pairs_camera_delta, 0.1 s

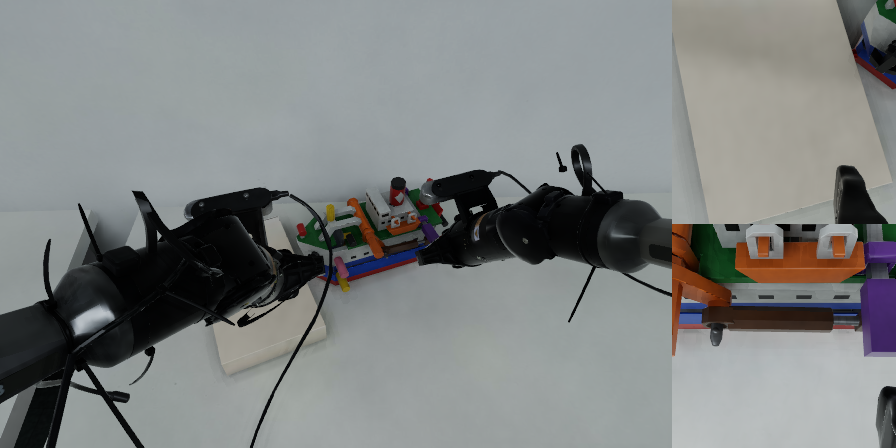R 165 38 618, -15 19 97, 95 -25 19, 0. L -82 69 511, -1 17 99, 98 -17 4, 26. Camera 585, -3 -68 -73

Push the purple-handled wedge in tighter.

R: position x=-2 y=+4 z=+2 rotation rx=-0.5 ry=+0.0 rz=-0.4 | L: position x=-25 y=+14 z=-15 rotation rx=+1.1 ry=+1.8 rz=+2.9 grip=+1
